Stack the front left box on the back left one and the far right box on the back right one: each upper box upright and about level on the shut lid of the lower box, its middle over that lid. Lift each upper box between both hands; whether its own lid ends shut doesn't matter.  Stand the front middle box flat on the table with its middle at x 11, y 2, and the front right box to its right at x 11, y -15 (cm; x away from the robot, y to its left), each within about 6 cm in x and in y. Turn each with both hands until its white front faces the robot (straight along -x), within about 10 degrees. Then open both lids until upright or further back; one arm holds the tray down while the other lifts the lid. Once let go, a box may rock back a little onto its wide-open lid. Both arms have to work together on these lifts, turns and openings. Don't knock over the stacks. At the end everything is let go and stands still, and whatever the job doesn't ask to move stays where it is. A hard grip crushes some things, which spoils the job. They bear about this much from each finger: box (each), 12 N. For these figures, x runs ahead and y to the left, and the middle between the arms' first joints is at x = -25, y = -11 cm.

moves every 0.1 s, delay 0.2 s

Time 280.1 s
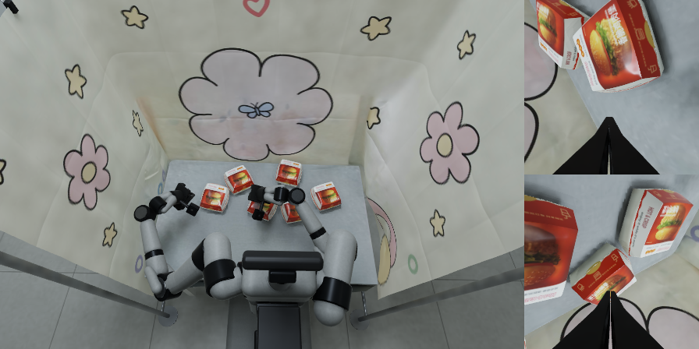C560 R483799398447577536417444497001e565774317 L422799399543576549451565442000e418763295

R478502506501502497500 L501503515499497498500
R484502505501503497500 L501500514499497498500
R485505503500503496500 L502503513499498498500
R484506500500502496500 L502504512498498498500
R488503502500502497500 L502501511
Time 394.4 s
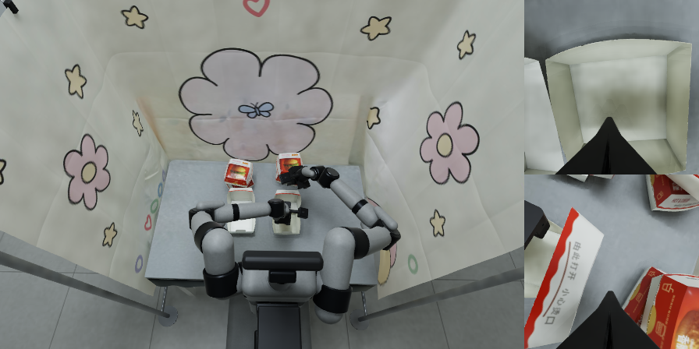C560 R527797409452587504470479593000e597735329 L525822377520598504487507401000e445738345

R522471499 L484458487499501499500
R527469496 L479454487499502498500
R530475493501499500540 L474460490499503497540
R526483491501499499540e515489484 L476469495499504496540
R519489490500499499540e512493486 L479477496499504496540
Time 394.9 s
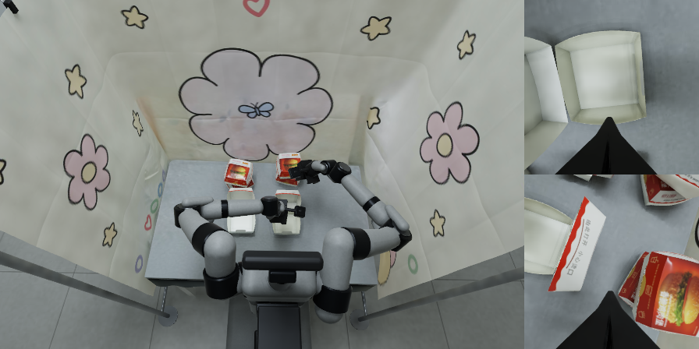C560 R537785409451587505471478593004e603728326 L519804372523597504485508401004e435728344

R512495490499499500540 L487483495498503497540e481487487
R511500490499499500540 L490488495498500500540e490493493
R512501492499499500533 L492491494499498502533
R511501494500499500517 L493493493499497503516
R509500495500499500506 L495493494499498503506
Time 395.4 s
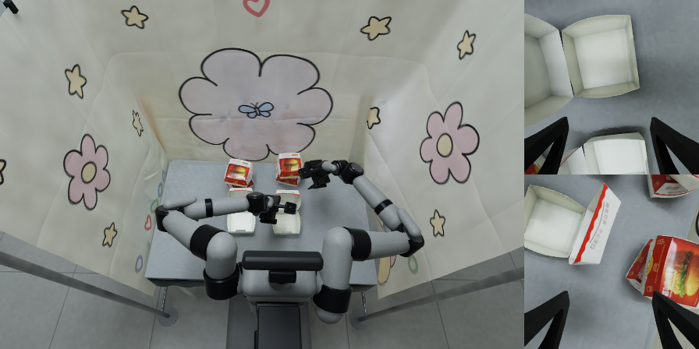C560 R545780405452588505470478593078e608723320 L511796371527596503482508402078e425719339

R507500496 L496494495499498502500
R505499497 L498493496
R504499497 L498494495499499501500
R504499497 L496495496499498502500
R504499498 L497494495
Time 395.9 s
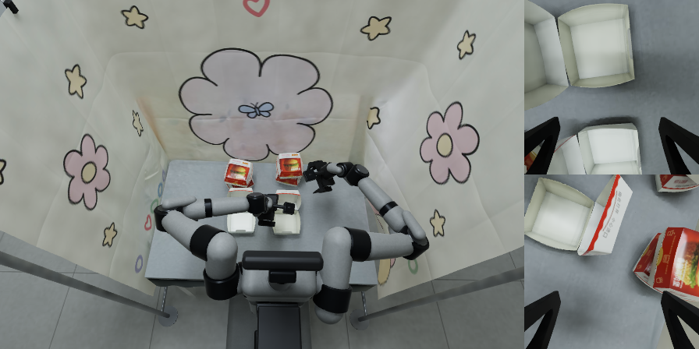C560 R549781402452588504470479593089e609721318 L508794370522597503485507401088e425718338

R503499498 L499495495500499501500e501490502
L500495497e502491502
L500496498
L500498498
R499498500 L501499498
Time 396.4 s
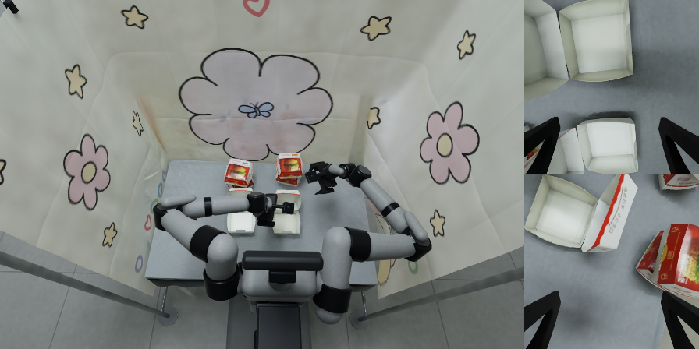C560 R551781401452588504470480593089e610719317 L507792369521598505487507401088e425716339

L501499498
L501499498
L500499498
L500499498
hold
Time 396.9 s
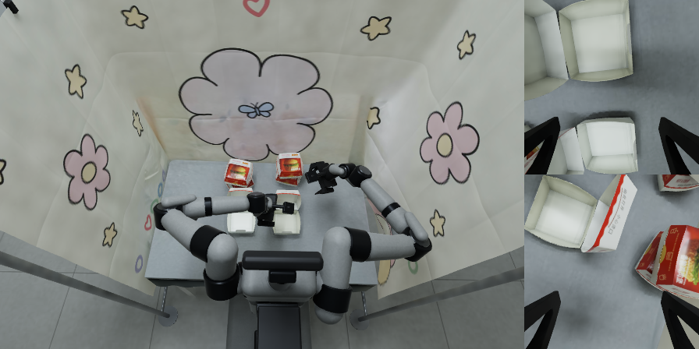C560 R551781401452588504469479593089e610719317 L507792369520598505487507401088e425716339

hold
hold
hold
hold
hold
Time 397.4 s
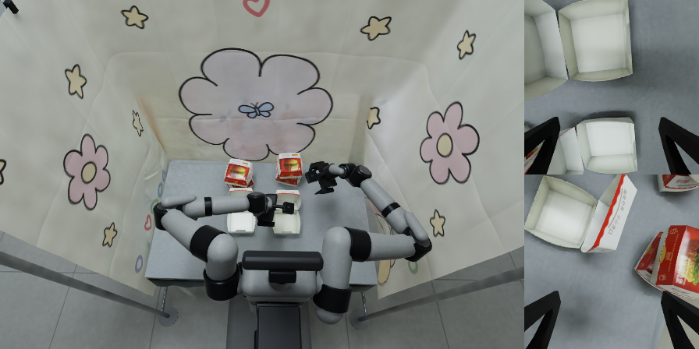C560 R551781401452588504469479593089e610719317 L507792369520598504488507401088e425716339

hold
hold
hold
hold
hold
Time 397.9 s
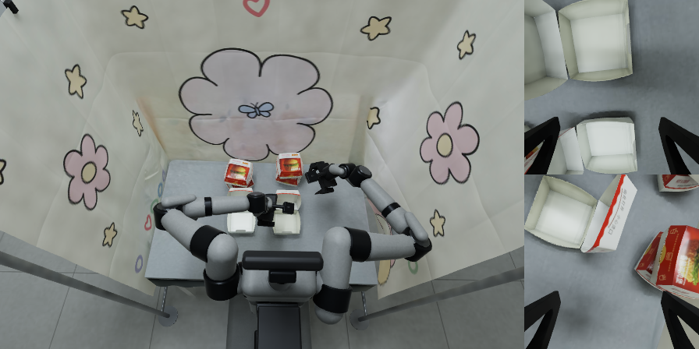C560 R551781401452588504469479593089e610719317 L507792369520598504488507401088e425716339

done
